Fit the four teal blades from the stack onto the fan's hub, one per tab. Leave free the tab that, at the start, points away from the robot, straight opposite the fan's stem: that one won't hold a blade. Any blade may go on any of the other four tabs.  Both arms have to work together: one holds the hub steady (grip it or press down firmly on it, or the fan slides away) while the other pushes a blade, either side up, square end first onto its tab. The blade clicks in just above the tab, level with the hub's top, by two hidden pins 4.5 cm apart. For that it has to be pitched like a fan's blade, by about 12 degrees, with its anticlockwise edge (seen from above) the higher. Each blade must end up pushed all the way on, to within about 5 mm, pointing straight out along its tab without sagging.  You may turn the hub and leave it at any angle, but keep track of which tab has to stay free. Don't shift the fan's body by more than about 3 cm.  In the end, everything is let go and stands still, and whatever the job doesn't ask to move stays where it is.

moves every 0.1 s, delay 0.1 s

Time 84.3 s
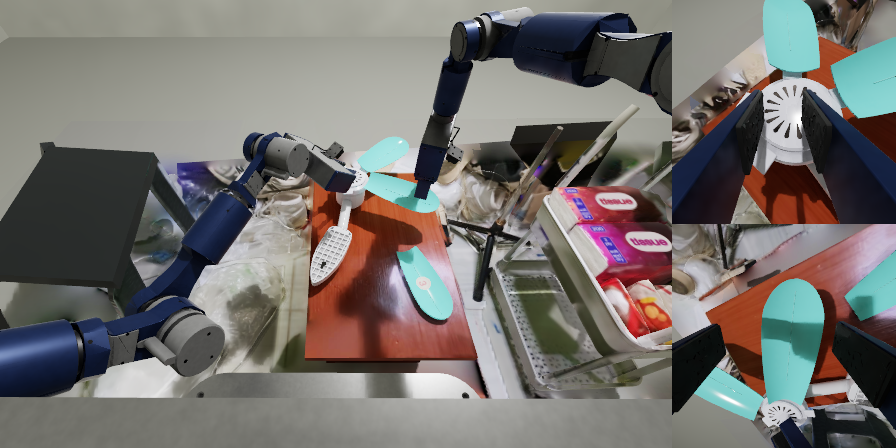C551 R550623383508598517464518409086e568524306 L507633403550565557570509429028e445598292 E500550

R501497499 L499499500501500501500
R501497499 L498499500
R501497499 L498499500501500501500
R501497499
hold
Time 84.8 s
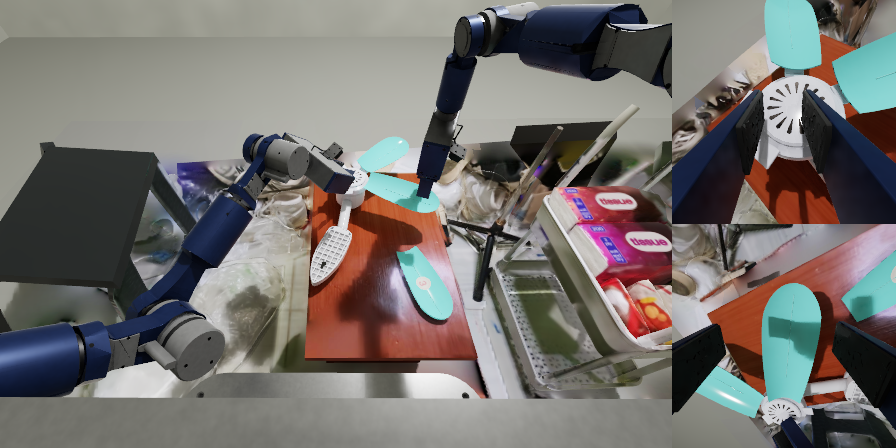C551 R551621382508598516464518408086e569522305 L506633402549565558570511429028e445599291 E500550

hold
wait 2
R497503497e499499499
R488510487498501502500e495498497
R479519474495504505500e489497495
R473526462493507507500e484496492
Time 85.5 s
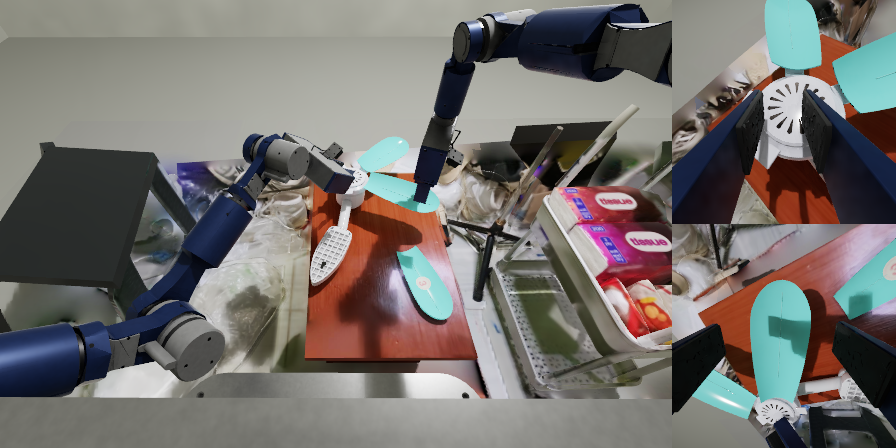C551 R547624378505599514462515409086e567521304 L506633402549565558570511429028e445599291 E500550

R472530453492510507500e481495490
R476532448492513506500e479495488
R484532447492517505500e477495486
R494529450493521504500e476496484
R504526455495524501500e477496483
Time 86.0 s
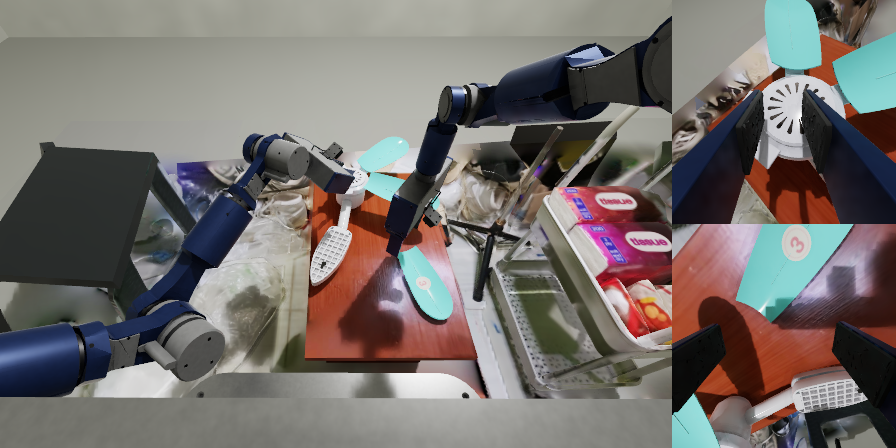C551 R536640351494600499439496421086e557518298 L506633402549565559570511429028e445599291 E500550

R514522462497526499500e478497483
R522517470499526498500e480497484
R527513477501524496500e482498485
R527509482502520496500e485498487
R523505487502516497500e490499490
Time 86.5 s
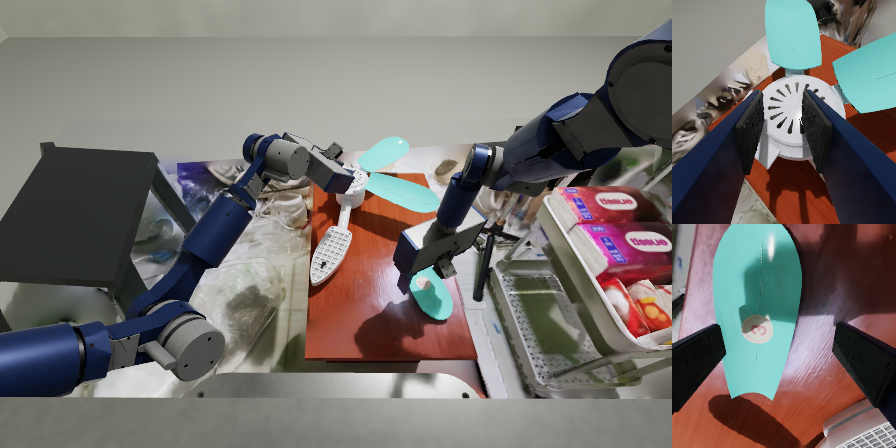C551 R546650334497600499410497457086e546517290 L506633402549565559570511429028e445599291 E500550

R515502493501509498500e494499494
R505500498501503499500e498500498
hold
hold
hold
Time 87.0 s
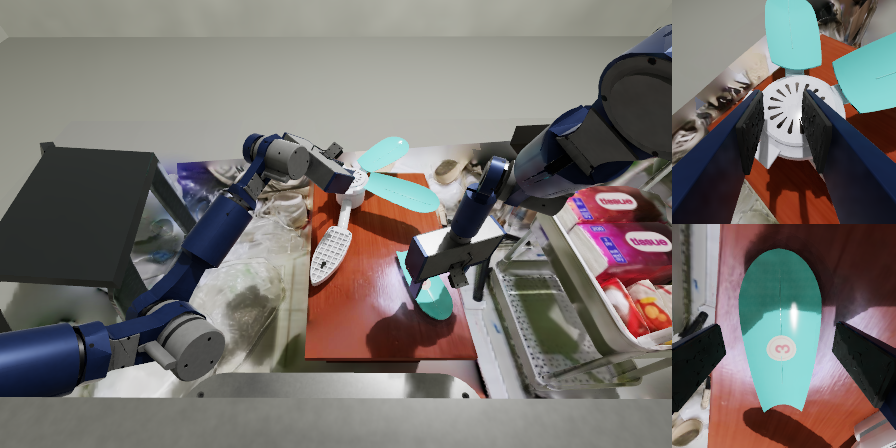C551 R551651332500600502405500469086e544516288 L506633402549565559570511429028e445599291 E500550

hold
R500505500 L498504499501500501500
R499509499 L497508498
R499510498 L497509497
R499508499500500499500 L497508498
R500507499 L500505498
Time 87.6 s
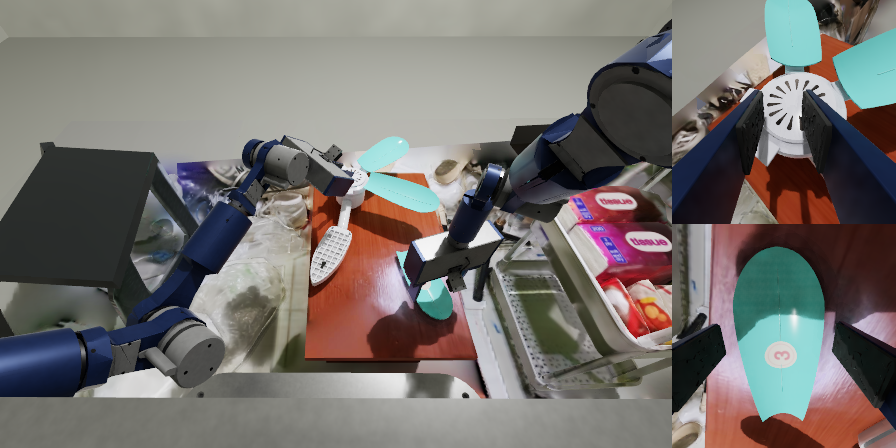C551 R551654331500600502405500469086e544518289 L506634402549564560570512430028e445601290 E500550

R500507500 L502502498
R500506500 L502502498
R500505500 L502502498
R500503500 L503503498
L504503498
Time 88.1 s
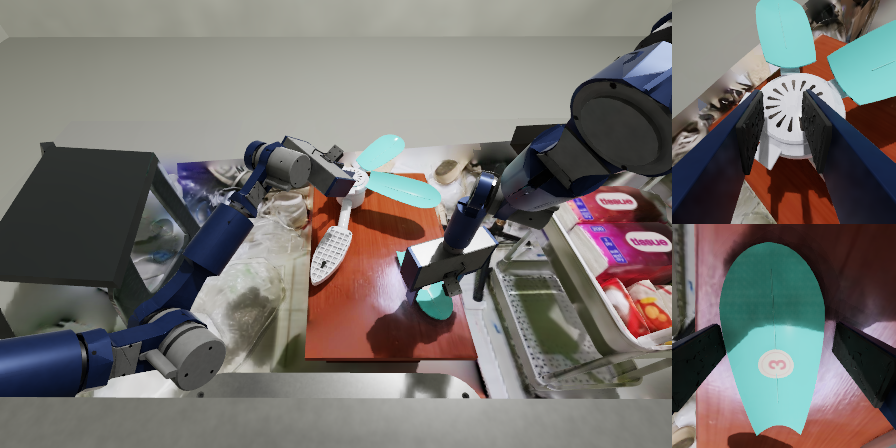C551 R550657331500600501405501469086e543520290 L507634402548563561570513430028e445601289 E500550

L503502498
L503502499
L504502500
L504502500
L503502500
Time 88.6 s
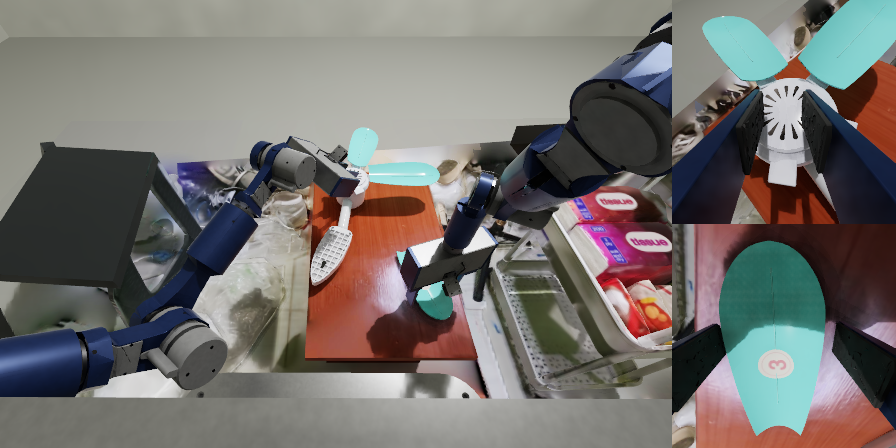C551 R550657331501600502405501469086e543520290 L509634402548563560570513430028e446600290 E500550

L503502500
L503503501
L503502502
L502502502
L502502502
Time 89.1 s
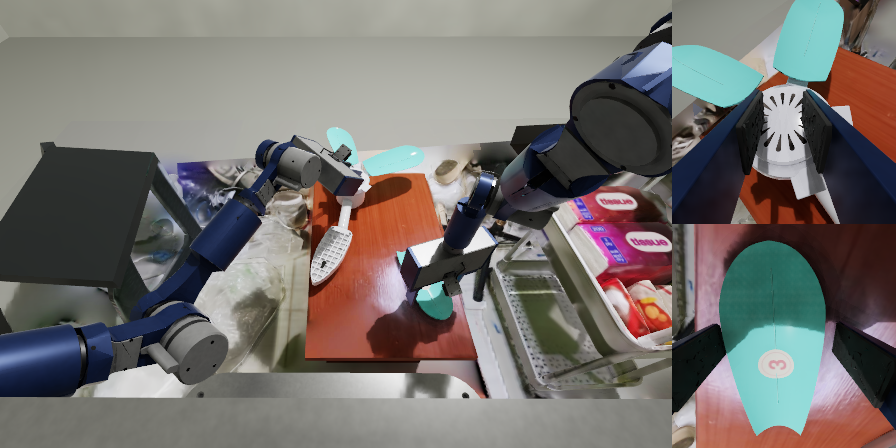C551 R550657331501600502405501469086e543520290 L511634403549563560570513430028e447598291 E500550

L501502500
L500502499
L500503499
L499502499
L499502499
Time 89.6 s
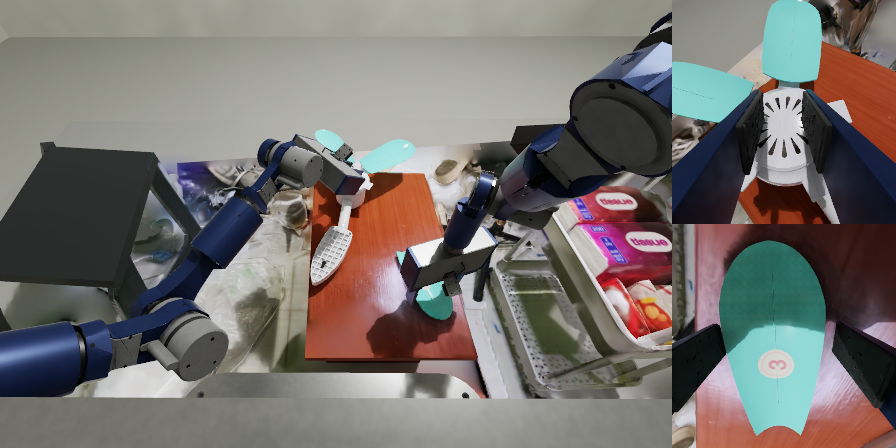C551 R550657331501600502405501469086e543520290 L512634403549563560570513430028e447597291 E500550

L499503499
L499503499
L500502499
L499502499
L499502499
L499503499
L499502499
hold
L500502499
L500502499
L499502499
R501499500 L499502500
R503498501499501500500 L500502499
hold
L499502499
L499502499
